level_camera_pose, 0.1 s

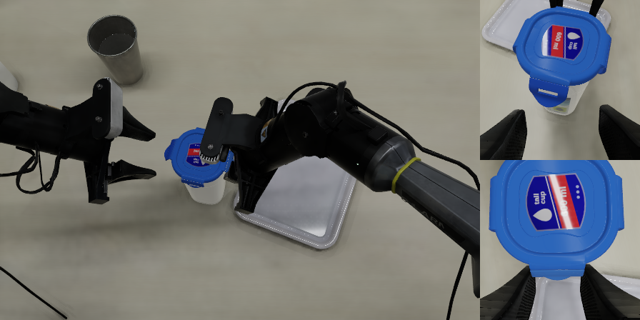R -7 619 223, -42 90 9, 24 2 97, 33. L -139 600 234, 70 71 5, 9 -2 -100, 54. Camera 782, 0 94 35, 100 0 0
R498655306458590509524502597033 L465650308570571505509498400054

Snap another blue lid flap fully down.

R499654304475596509538501592027
